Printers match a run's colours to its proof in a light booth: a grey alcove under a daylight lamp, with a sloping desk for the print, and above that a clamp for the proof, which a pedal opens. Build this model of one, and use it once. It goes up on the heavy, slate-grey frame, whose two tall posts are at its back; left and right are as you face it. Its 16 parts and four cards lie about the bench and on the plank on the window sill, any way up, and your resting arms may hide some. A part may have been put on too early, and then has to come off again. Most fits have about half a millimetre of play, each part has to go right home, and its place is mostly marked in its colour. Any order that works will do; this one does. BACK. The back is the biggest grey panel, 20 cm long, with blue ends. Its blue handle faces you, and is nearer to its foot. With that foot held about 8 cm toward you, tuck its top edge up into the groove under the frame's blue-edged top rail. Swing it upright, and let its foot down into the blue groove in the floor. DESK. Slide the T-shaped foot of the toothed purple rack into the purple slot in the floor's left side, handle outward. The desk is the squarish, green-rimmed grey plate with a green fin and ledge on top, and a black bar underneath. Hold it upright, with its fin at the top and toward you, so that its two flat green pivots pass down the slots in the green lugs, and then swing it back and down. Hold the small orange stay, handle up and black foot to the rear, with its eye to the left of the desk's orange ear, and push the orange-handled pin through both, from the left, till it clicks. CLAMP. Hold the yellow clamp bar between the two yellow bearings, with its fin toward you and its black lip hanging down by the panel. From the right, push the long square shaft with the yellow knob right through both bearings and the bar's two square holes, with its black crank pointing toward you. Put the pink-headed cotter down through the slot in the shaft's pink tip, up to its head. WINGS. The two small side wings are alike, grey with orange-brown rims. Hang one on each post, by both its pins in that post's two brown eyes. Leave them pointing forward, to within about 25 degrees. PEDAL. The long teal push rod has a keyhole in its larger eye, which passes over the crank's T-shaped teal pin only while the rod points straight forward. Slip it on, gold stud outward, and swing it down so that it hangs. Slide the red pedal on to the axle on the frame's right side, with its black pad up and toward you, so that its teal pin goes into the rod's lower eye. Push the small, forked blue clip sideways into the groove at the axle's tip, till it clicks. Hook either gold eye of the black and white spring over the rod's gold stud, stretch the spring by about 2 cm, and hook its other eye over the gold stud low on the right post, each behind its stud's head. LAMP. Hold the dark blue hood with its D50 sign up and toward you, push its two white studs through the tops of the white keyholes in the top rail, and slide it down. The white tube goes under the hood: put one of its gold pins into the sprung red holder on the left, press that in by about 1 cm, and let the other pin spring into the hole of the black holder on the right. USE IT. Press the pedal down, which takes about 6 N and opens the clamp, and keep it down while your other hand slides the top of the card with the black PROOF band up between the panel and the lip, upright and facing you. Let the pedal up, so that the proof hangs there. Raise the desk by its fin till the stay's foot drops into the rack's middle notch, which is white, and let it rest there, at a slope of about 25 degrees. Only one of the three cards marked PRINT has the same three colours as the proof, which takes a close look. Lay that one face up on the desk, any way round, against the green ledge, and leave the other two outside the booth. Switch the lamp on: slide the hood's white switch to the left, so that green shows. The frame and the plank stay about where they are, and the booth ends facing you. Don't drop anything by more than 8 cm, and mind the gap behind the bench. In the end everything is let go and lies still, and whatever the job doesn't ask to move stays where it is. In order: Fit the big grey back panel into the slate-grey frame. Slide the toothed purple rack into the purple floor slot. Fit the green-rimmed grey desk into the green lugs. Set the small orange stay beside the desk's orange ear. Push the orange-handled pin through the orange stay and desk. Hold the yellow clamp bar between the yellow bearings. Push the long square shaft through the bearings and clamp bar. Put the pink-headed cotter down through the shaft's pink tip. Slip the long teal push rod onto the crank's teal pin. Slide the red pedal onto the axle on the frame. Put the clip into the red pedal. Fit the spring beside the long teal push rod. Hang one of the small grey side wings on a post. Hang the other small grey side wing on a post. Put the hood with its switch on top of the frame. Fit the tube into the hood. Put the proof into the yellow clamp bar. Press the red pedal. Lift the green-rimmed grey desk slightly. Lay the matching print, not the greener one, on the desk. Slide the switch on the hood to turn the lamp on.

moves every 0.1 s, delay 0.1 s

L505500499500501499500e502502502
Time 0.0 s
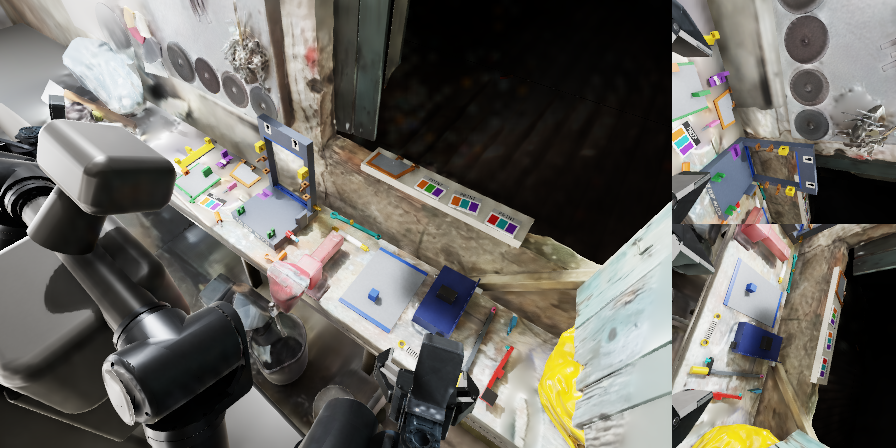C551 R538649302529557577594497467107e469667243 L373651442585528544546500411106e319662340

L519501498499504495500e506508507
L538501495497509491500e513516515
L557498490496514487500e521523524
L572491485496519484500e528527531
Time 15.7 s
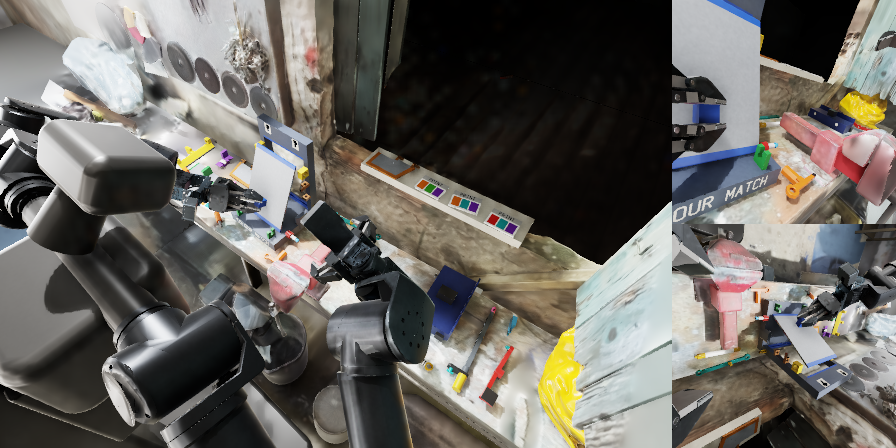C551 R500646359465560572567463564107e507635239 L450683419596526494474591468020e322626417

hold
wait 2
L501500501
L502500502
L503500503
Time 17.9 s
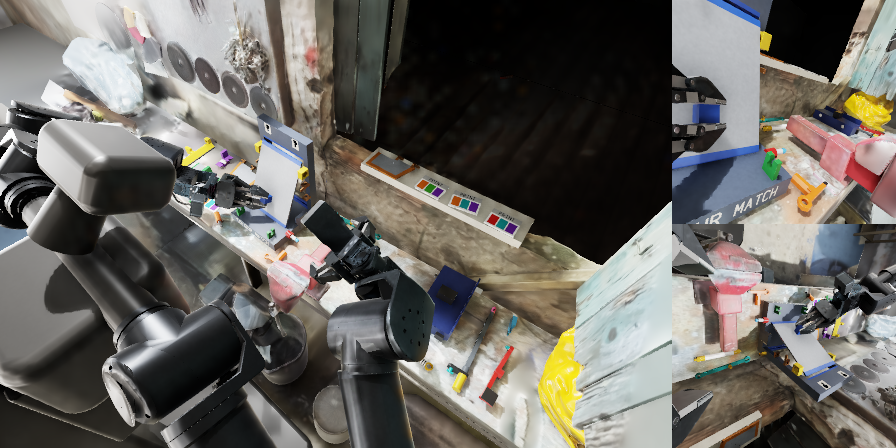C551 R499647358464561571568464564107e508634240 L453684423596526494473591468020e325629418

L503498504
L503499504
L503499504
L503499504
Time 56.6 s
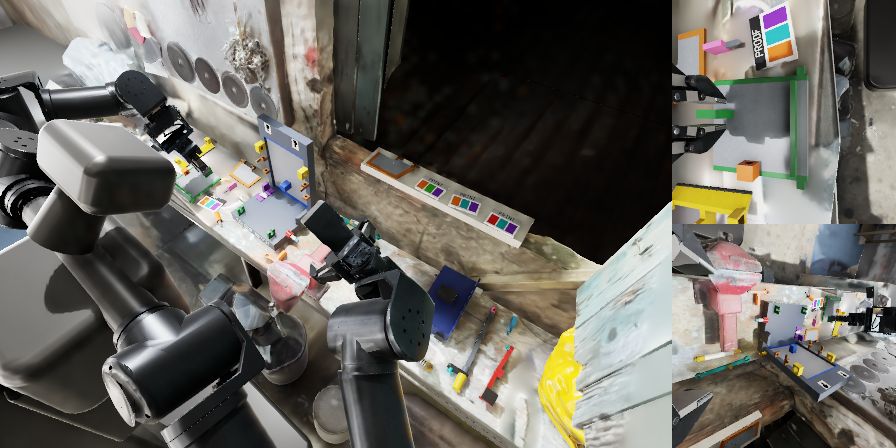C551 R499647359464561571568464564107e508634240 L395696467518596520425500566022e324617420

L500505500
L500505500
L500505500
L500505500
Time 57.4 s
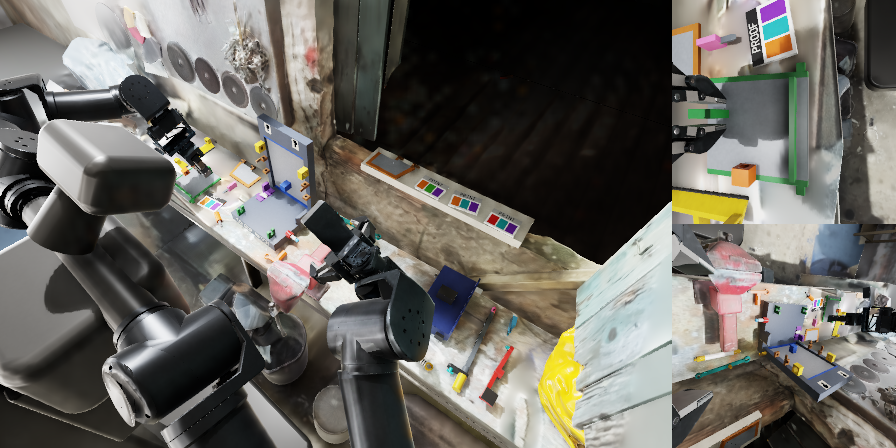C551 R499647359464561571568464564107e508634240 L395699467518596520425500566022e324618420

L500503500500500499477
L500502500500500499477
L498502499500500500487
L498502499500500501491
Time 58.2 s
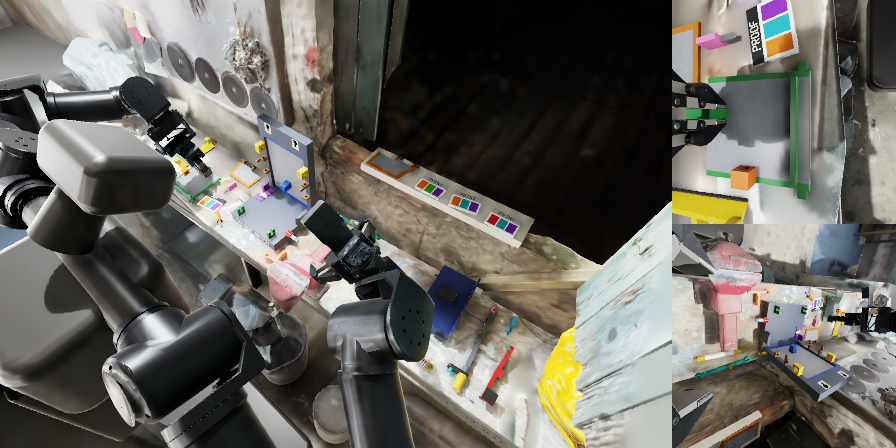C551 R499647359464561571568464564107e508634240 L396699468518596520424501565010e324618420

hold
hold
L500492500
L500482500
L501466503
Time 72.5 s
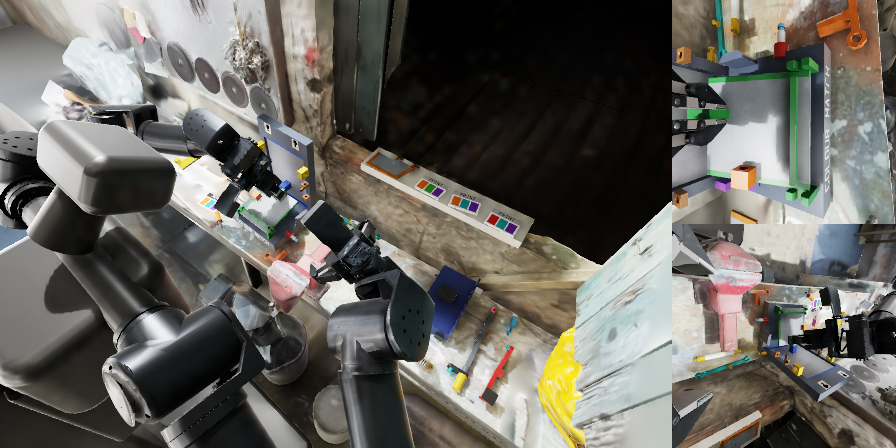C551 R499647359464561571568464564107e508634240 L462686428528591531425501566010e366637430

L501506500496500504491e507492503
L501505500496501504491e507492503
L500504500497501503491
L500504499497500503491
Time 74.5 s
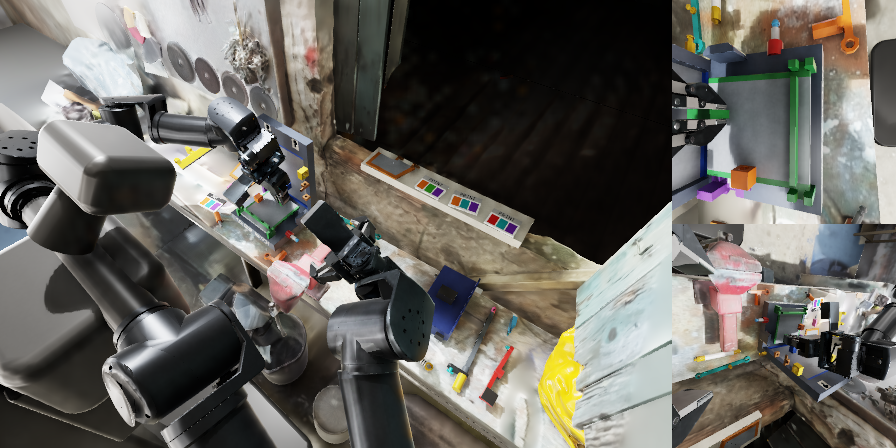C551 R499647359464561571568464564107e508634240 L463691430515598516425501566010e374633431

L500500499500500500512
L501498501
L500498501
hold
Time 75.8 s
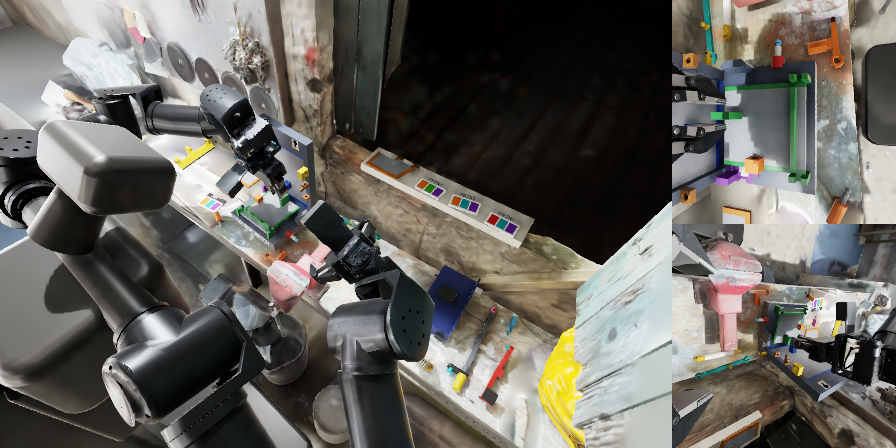C551 R499647359464561571568464564107e508634240 L461680427514598516425501566022e373628433

hold
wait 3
L501498499502502497500e496497501
L504491497507508490500e486492503
L505481492512516483500e475485504
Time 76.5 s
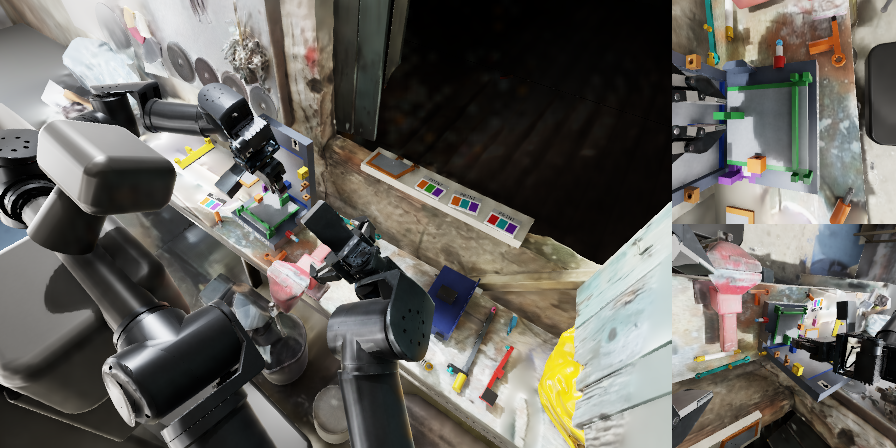C551 R499647359464561571568464564107e508634240 L462680427519597518427502568022e370626433

L503473482514522480500e467480503
L499471473513524480500e465480501
L495475469511522484500e468483499
L494484477507515490500e479489498
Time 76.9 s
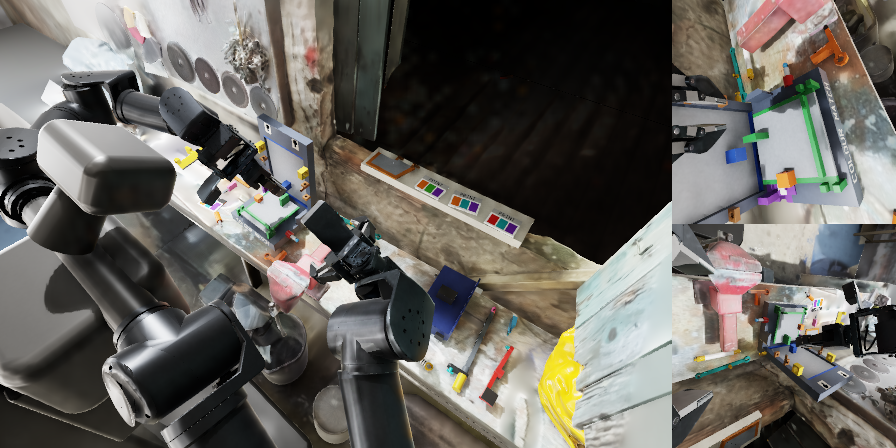C551 R499647359464561571568464564107e508634240 L463670419551583523451505587022e359619434

L497493489503506496500e491495499
L499498498
L500500501
hold
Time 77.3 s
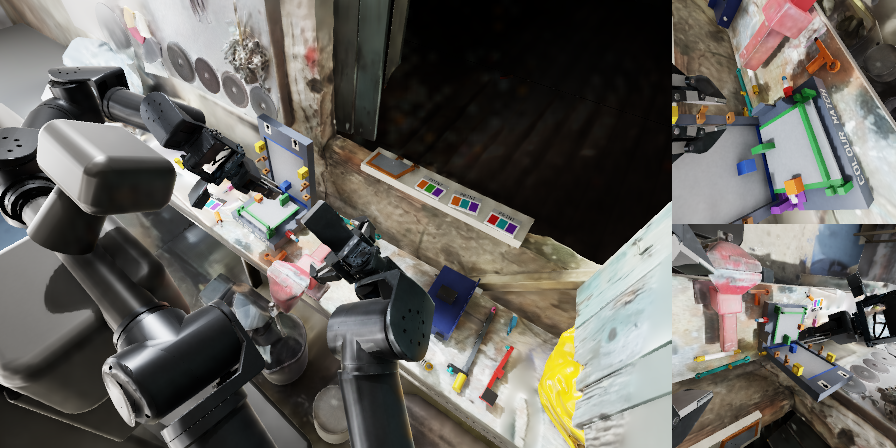C551 R499647359464561571568464564107e508634240 L462667415558579522460504591022e355617434

hold
L501500499500501500500e501499500
L505502497500504498500e502499500
L510505494501507497500e503500501
L513509490501509496500e506500501
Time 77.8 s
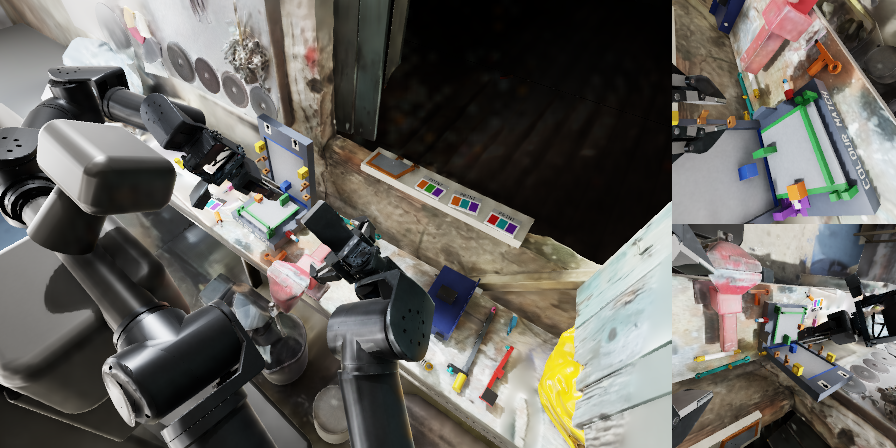C551 R499647359464561571568464564107e508634240 L464667414560577520464505593022e355617434

L516511485501513495500e508499501
L516514481501516495500e509499501
L514516478502518496500e510499502
L511519475502520497500e510499502
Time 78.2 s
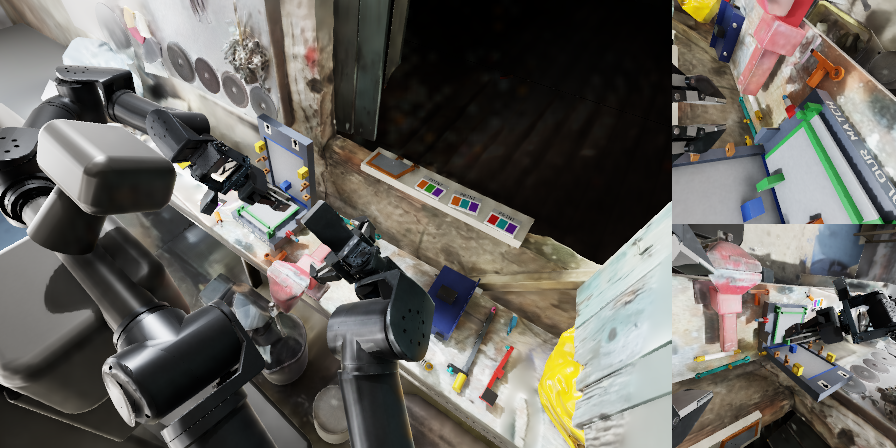C551 R499647359464561571568464564107e508634240 L470672407569572508484505599022e358617434

L507522473502522498500e510498501
L501524473503523499500e510498501
L496525473503524501500e509497501
L491526474502524502500e510497501
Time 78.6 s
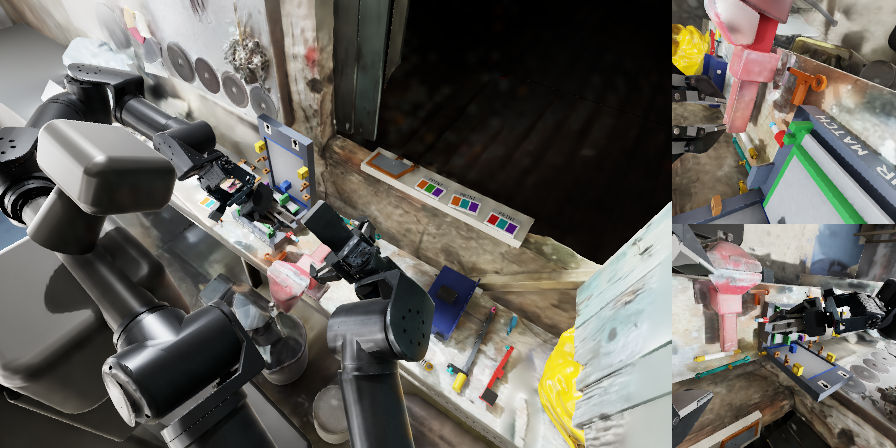C551 R499647359464561571568464564107e508634240 L473680396570570486517502598022e361616435

L487526478503522503500e509497501
L484526482503520504500e508498501
L483523485502518505500e508498501
L484519489502514505500e506498500
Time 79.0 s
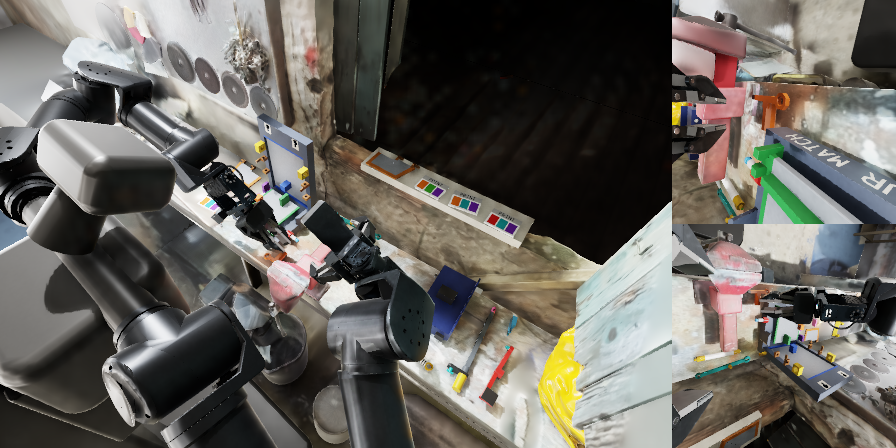C551 R499647359464561571568464564107e508634240 L467690386560573467548500588022e364615435

L488514493502510503500e505498500
L493509496502506502500e503499500
L497504500501503501500e502500500
hold
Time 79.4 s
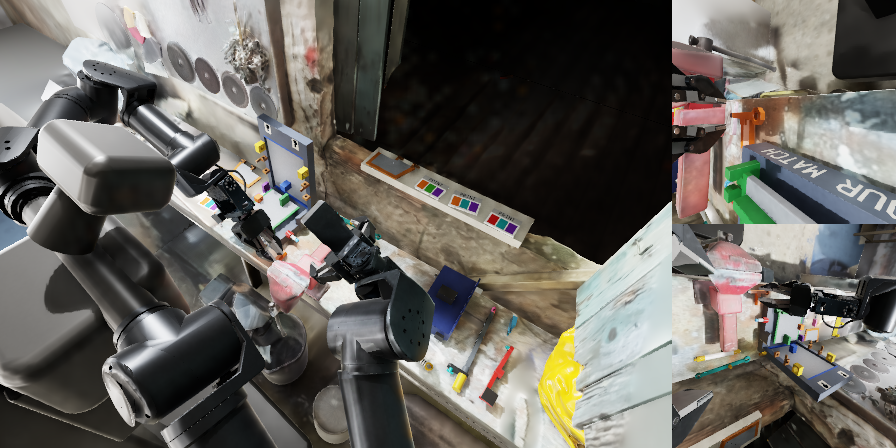C551 R499647359464561571568464564107e508634240 L463695383552576462559500581022e366615435

hold
hold
hold
hold
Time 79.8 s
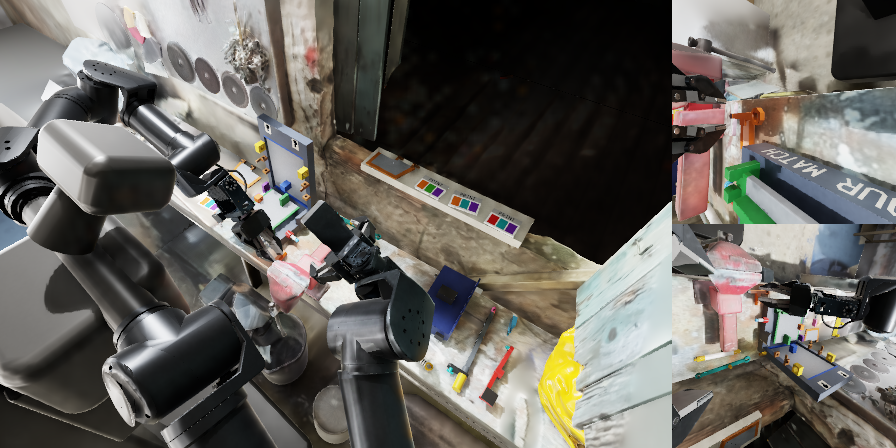C551 R499647359464561571568464564107e508634240 L463695383552576462559500581022e366615435

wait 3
L502502499
L504505498
L505506496
L504507496
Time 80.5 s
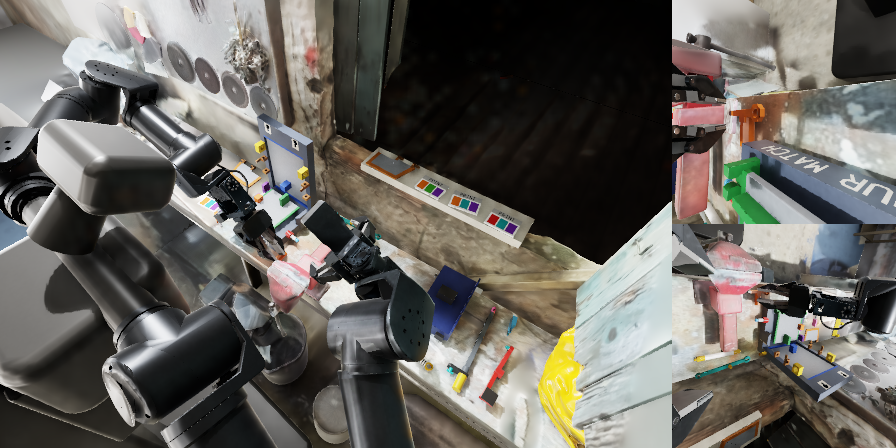C551 R499647359464561571568464564107e508634240 L464696384552576462559500581022e367615435

L503506496
L502505497
L502505497
L501504498
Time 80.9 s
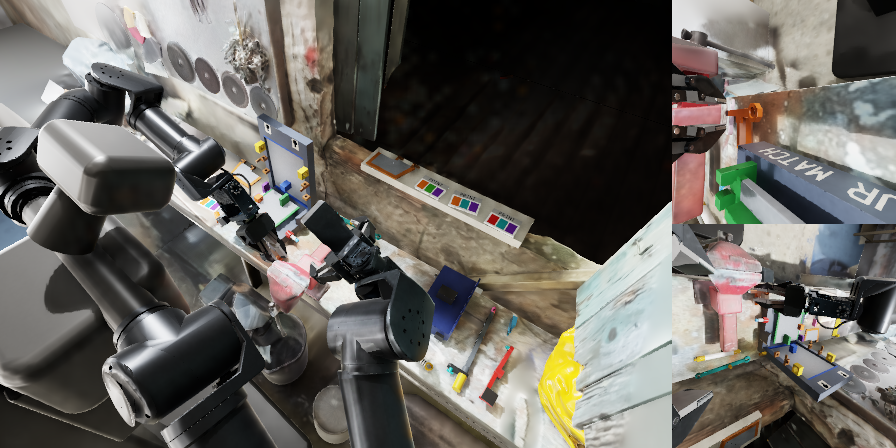C551 R499647359464561571568464564107e508634240 L465698383552576462559500581022e369616435

L501504498
L502504498
L502504497
L502504497
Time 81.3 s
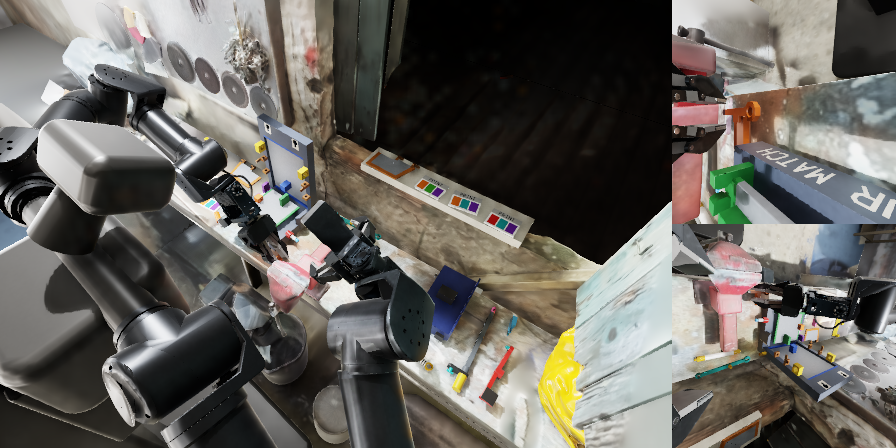C551 R499647359464561571568464564107e508634240 L466699382552576462559500581022e370617435

L502504498
L502504498500499501500
L501504497
L501503497
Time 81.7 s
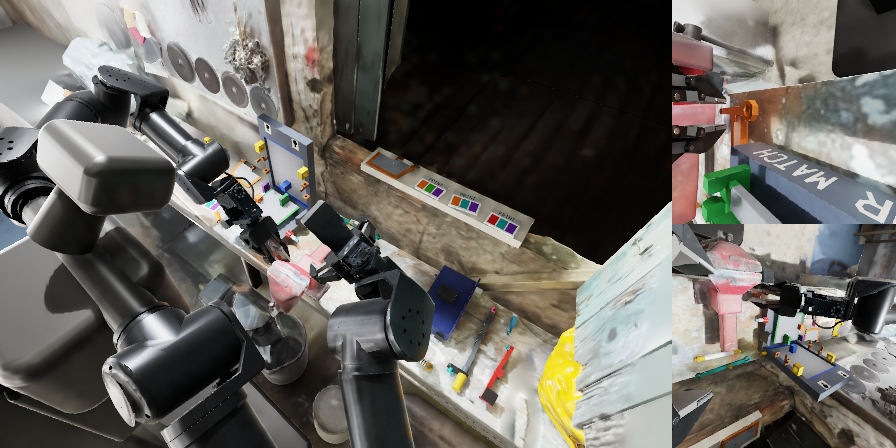C551 R499647359464561571568464564107e508634240 L467700382552577462559500581022e372618435

L502503498
L502503498
L502503497
L501502498499500500477
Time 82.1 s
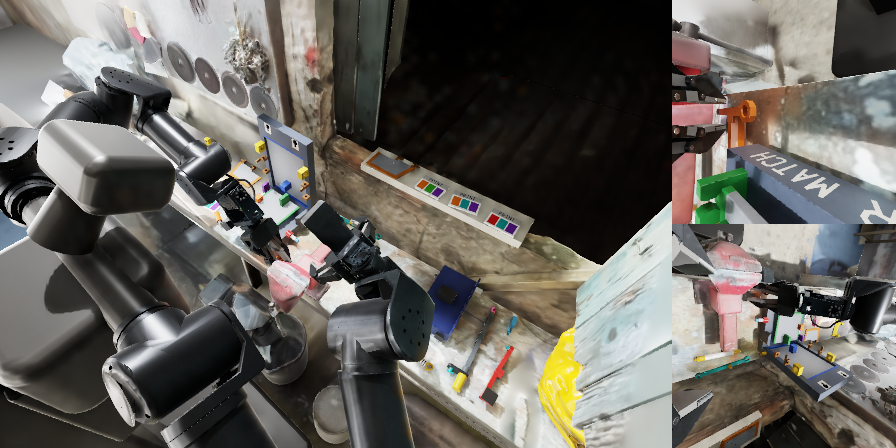C551 R499647359464561571568464564107e508634240 L467701381552577462558500581022e373618435

L501501498499500500477
L500501499500500500487
L500501499500500500494
L500501499500500500494
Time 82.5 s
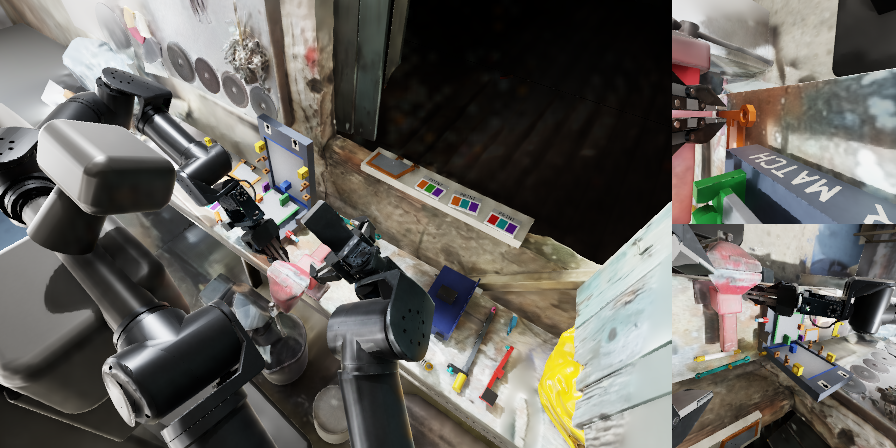C551 R499647359464561571568464564107e508634240 L468702381552577462558501581006e373619435

L500501498500500500494
hold
hold
hold
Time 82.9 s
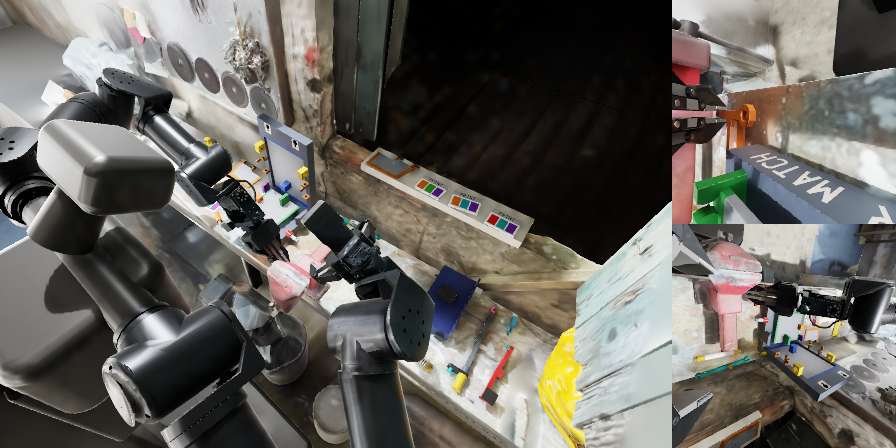C551 R499647359464561571568464564107e508634240 L468702381552577462558500581006e373618435

hold
L500487500
L500474500
L502456501
L501446501
L498442499
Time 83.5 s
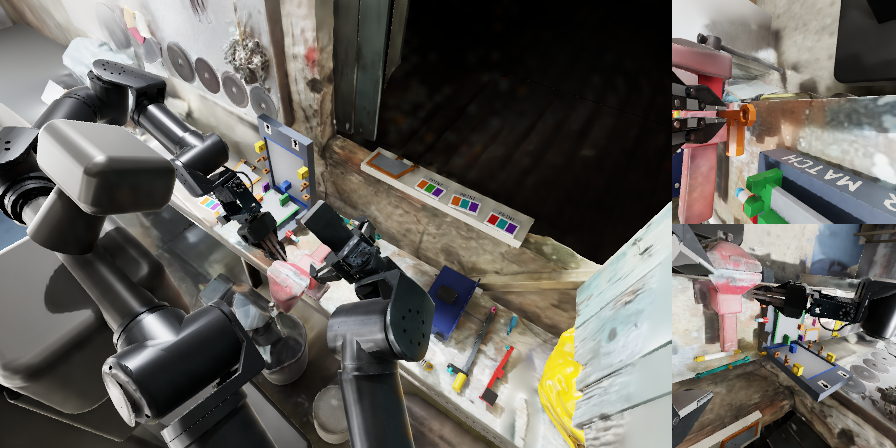C551 R499647359464561571568464564107e508634240 L467691380550577461558503581006e372613435

L495442498
L493443497
L494442497
L494442497502500497494
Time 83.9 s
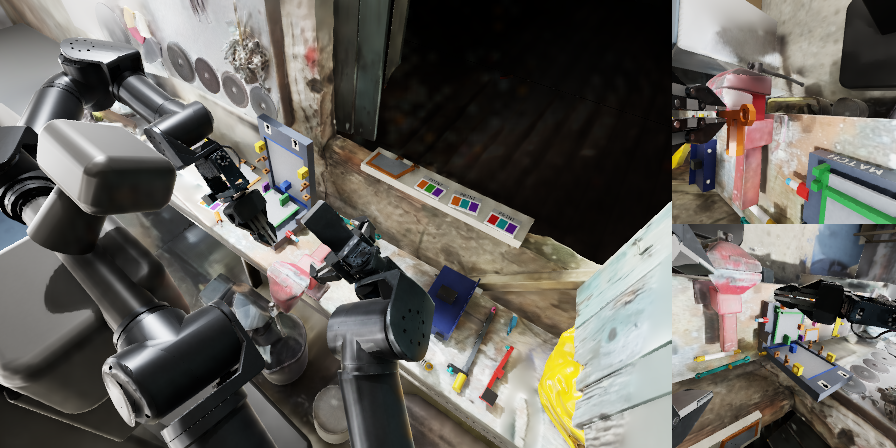C551 R499647359464561571568464564106e508634240 L463670377550577461558503581006e367602435

L493443496502500497494
L497464499
L502485502
L501497502
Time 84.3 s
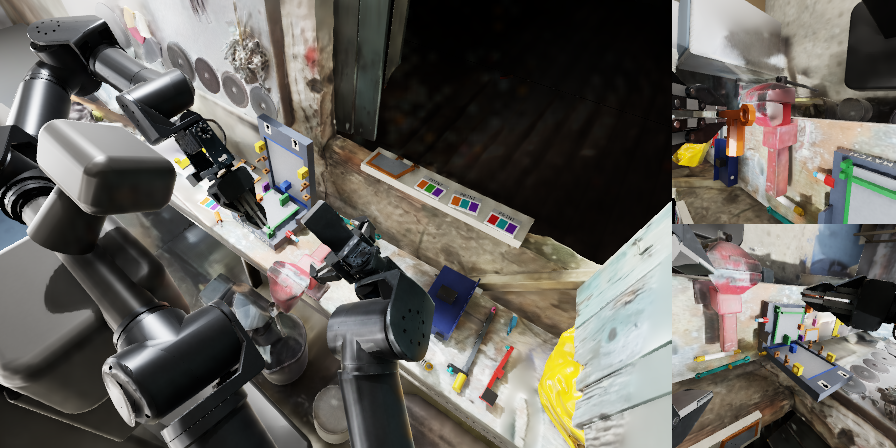C551 R499647359464561571568464564106e508634240 L461654376552577462559501581006e363593434

L501498501
L501498501
L501498501
L500498501
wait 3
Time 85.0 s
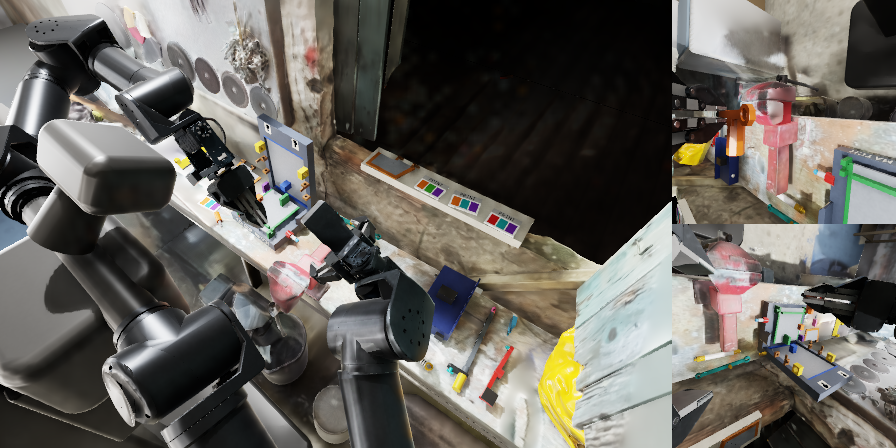C551 R499647359464561571568464564106e508634240 L461653376552577462558500581006e363593434

hold
L499501499498499501494e500502500
L495504495493498504494e500506501
L491509490487496509494e499512502
L487511485480495513494e499519503
L484510480474493516494e497525503
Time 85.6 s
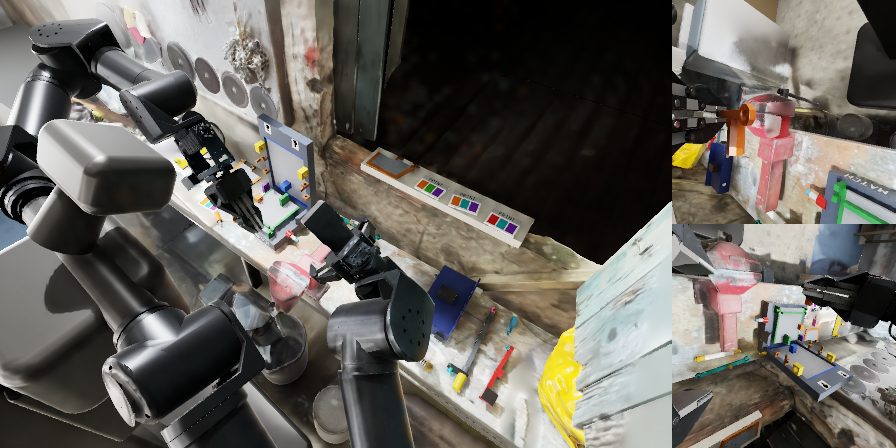C551 R499647359464561571568464564106e508634240 L458655373547575454555516582006e363596434

L482507477469491518494e495529502
L483502476466491520494e493532501
L486495478462490521494e492534500
L491488482459489520494e490535498
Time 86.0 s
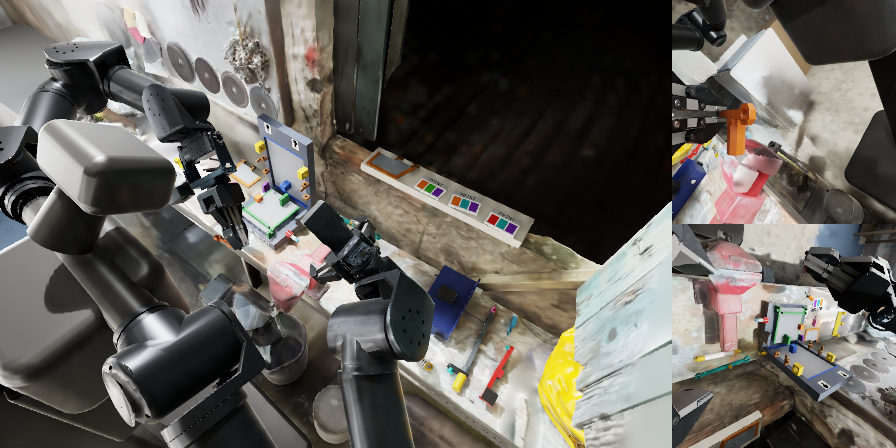C551 R499647359464561571568464564106e508634240 L451655362536558427535564568006e360607435

L495483490458488520494e487535496
L501480498458487520494e487533494
L507479508459486518494e486531493
L510481518461486516494e485529492
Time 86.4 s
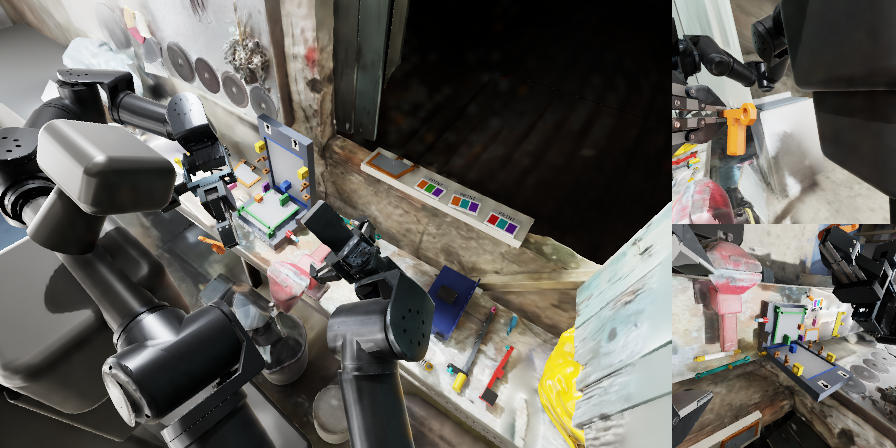C551 R499647359464561571568464564106e508634240 L449645358539517410504598521006e356619433

L511485527464486514494e485526491
L512491533467486513494e485523491
L511496534472487511494e487519491
L509500531477489509494e489515492
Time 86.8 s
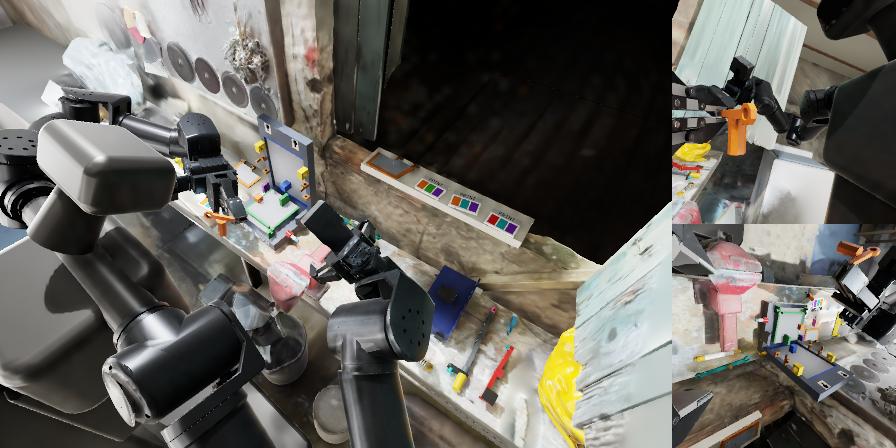C551 R499647359464561571568464564106e508634240 L454638369556482419487594470006e350629430

L506502525483492506494e492511494
L503504516490495503494e495506496
L501503507496497502494e498503498
L500502502
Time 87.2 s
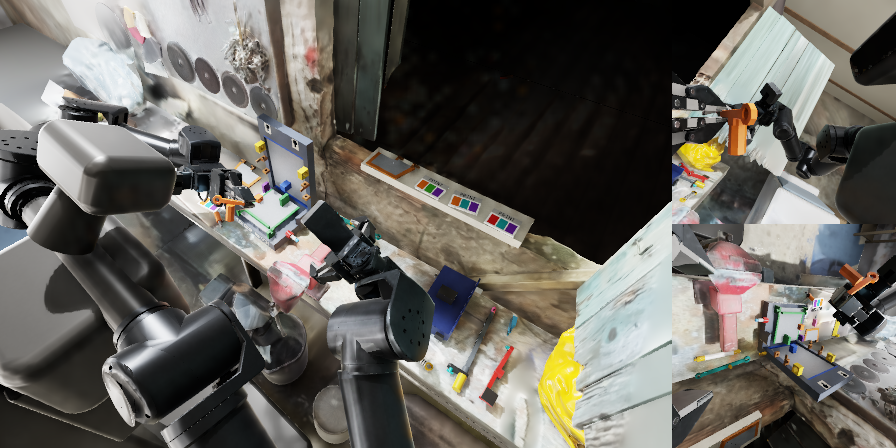C551 R499647359464561571568464564106e508634240 L456637377565471430485585450006e347633428

hold
hold
hold
L502498499497500500494e503504499
L507491497487501499494e509514497
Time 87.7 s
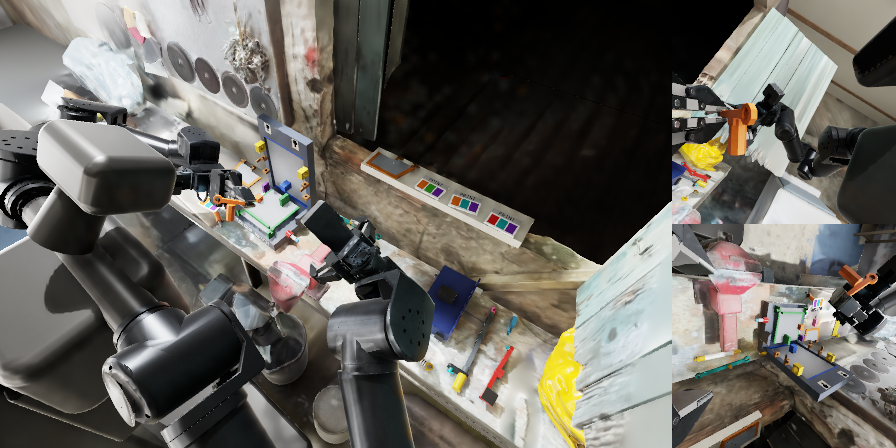C551 R499647359464561571568464564106e508634240 L456637378566470431484585449006e348634428

L513483495474500498494e517527493
L519480500462499499494e521540487
L523483509453498500494e523549478
L525492521448495501494e522555468
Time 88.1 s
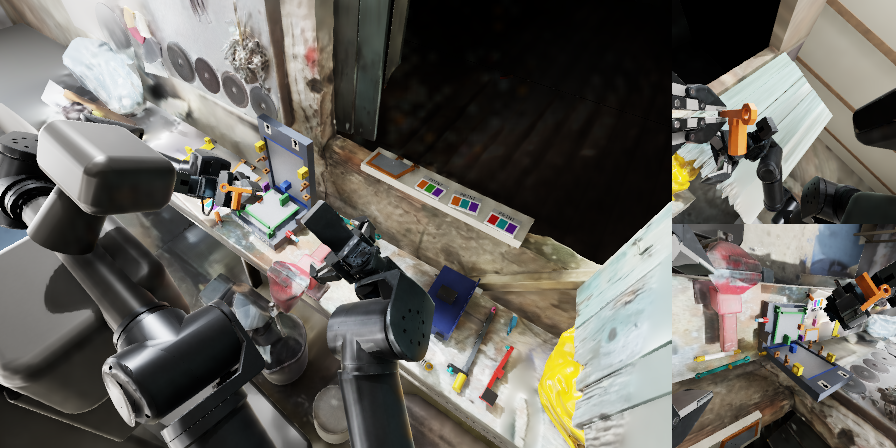C551 R499647359464561571568464564106e508634240 L462629379566443450487556418006e353645424

L525507531445493502494e519556459
L523523537445491504494e515553452
L519539537448490505495e511547449
L512546532455490505495e507537451
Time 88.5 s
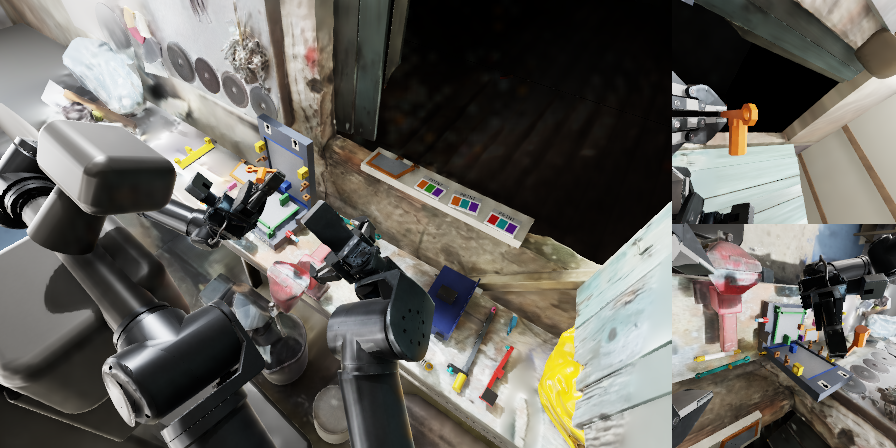C551 R499647359464561571568464564106e508634240 L472632393570429511498482402006e361665409

L508545522465492505495e503527459
L504531512479495504495e501515474
L501514504492498502495e500506489
L500503501
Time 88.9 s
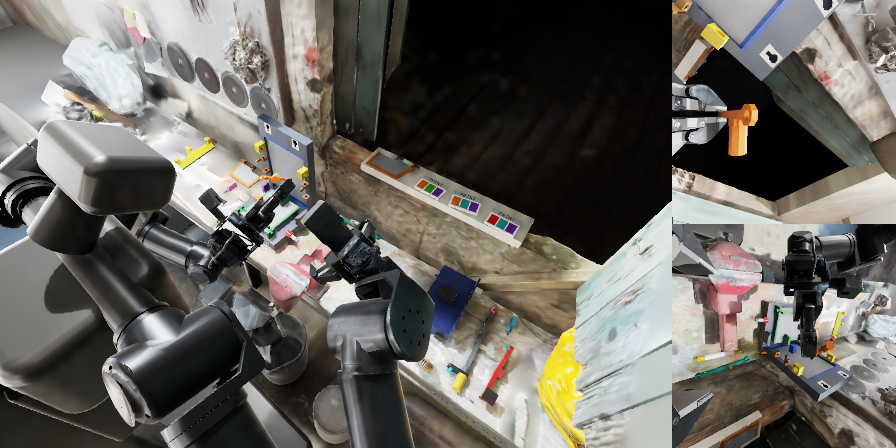C551 R499647359464561571568464564106e508634240 L475646401571445544508444418006e363675395

hold
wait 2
R499501502501500500500e499502500
R496503506503501502500e497506500
R492505512506503505500e494512501
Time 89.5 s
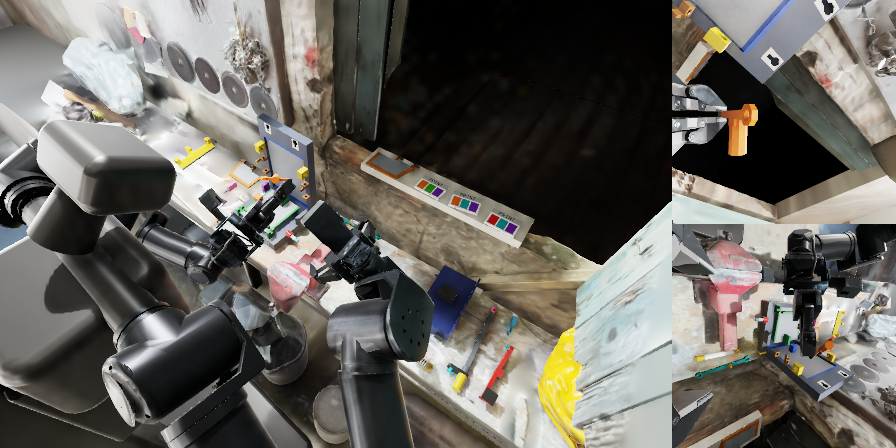C551 R499647359465560572568464564106e507635240 L475647402571446545509444418006e363675395

R487507518509505507500e491518502
R481507522511506510500e488523503
R476505525513507512500e486527505
R473502527514508514500e483530507
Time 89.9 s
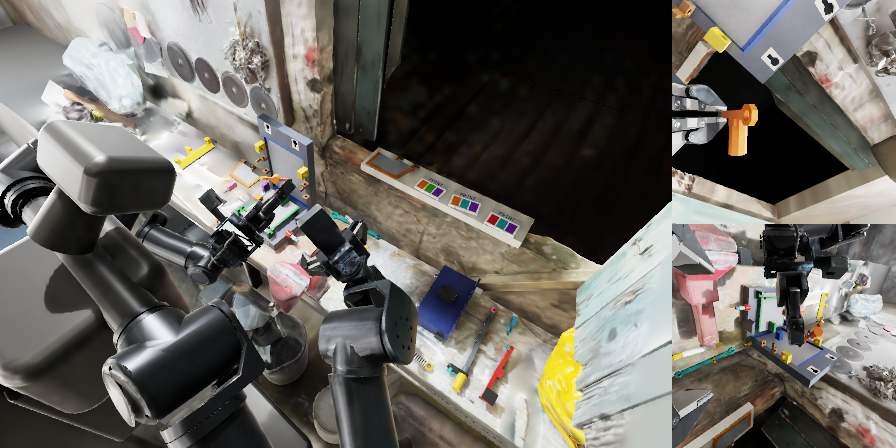C551 R495649367466545582577463552106e504642241 L475646402571446545509443418006e363675394

R470499527515509516500e481531508
R469494526515510517500e479531510
R468491524514510519500e477531511
R468487521514511519500e477530513
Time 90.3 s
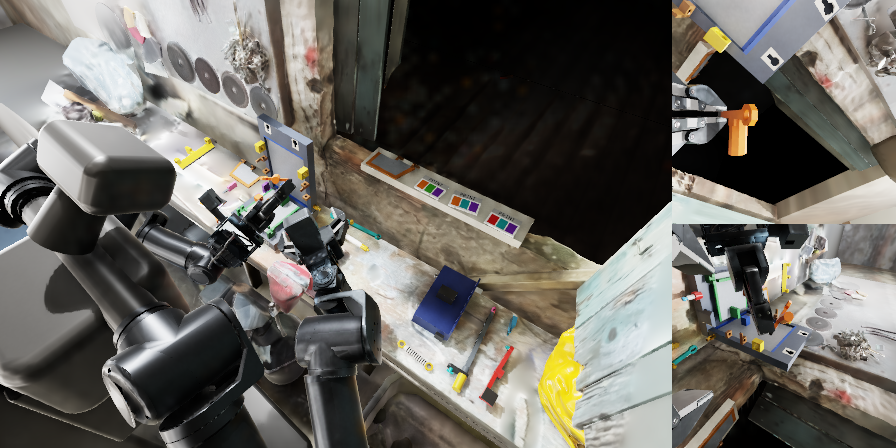C551 R484648378473520594591472532106e497654244 L475646402571446545509443418006e363675394

R470485518513511519500e477527513
R472484515511510519500e477525514
R475485512509509518500e479522514
R478485508507507516500e481518513
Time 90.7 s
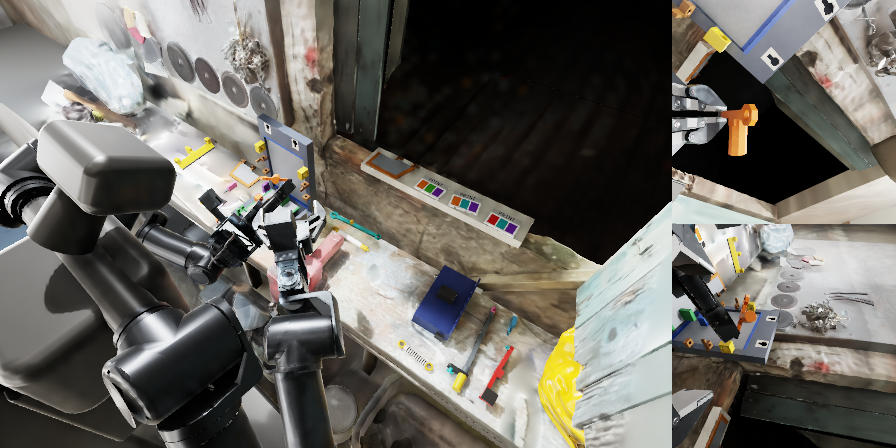C551 R474643385488498599599494512106e488664249 L475646402571446545509443418006e363675394

R482487505506505514500e484514511
R487489503504504511500e488510508
R491494502502502506500e493506506
R495496501e497503503
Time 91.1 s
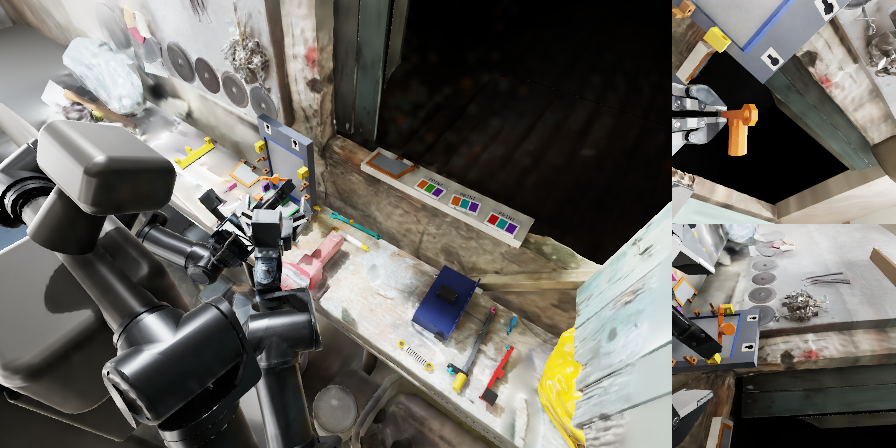C551 R468639387497490599599510504106e482669253 L475646402571446545509443418006e363675394

R499498501
hold
hold
hold
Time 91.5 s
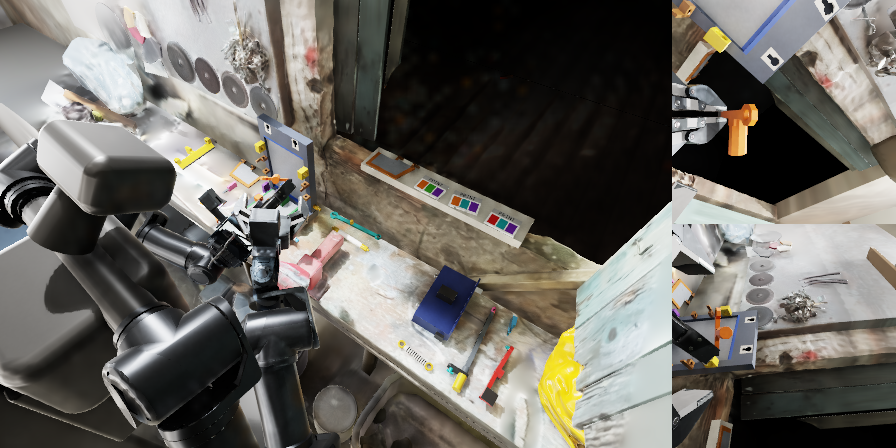C551 R468638388497489599599511504106e482670254 L475646402571446545509443418006e363675394

hold
R500500500500500501460
R500500500500500501460
R500500500500501500460
R500501500500501500460
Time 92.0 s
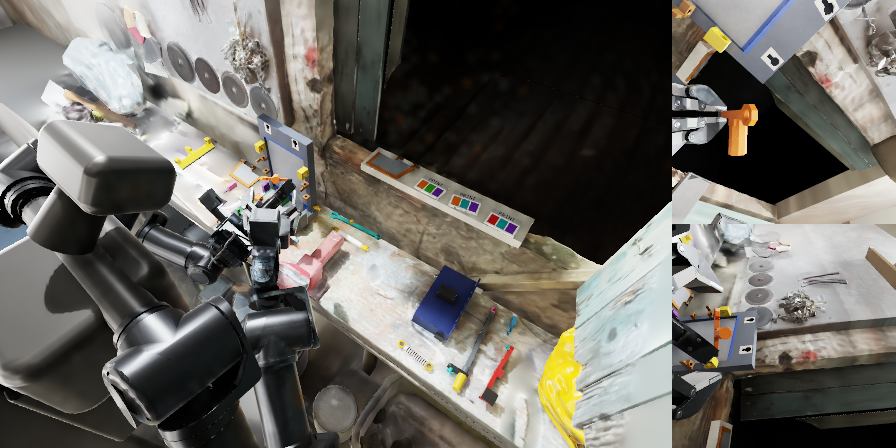C551 R468638388498489599599511504075e481670254 L475646402571446545509443418006e363675394

R499501499500500500462
R500500499500500500473
R500500500500500500488
hold
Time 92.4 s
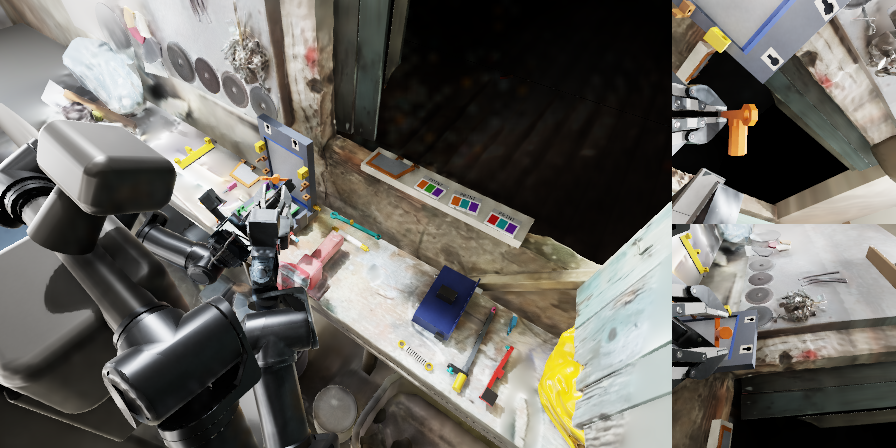C551 R467638388498489599599512503032e481670254 L475646402571446545509443418006e363675394

hold
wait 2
R500499504
R500498508500501501500
R500498510
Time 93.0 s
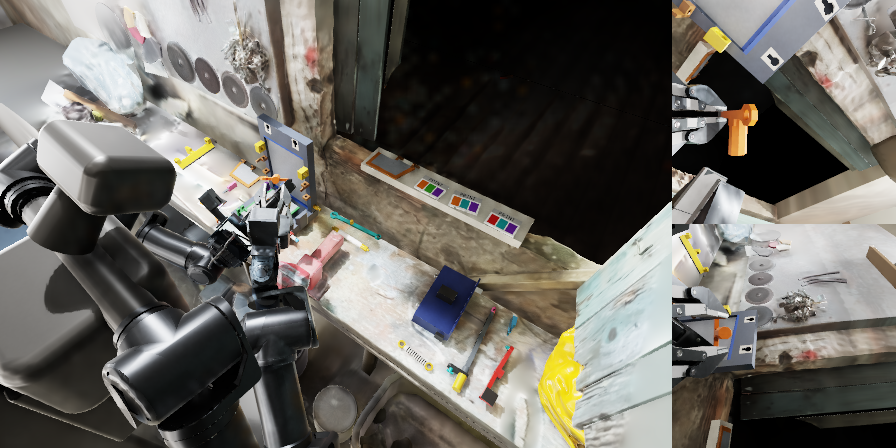C551 R467638388498489599599512503031e481671255 L475646402571446545509443418006e363675394

R500498509500500502500
R500498508
R501498508e506503512
R500498507500501501500e507501510
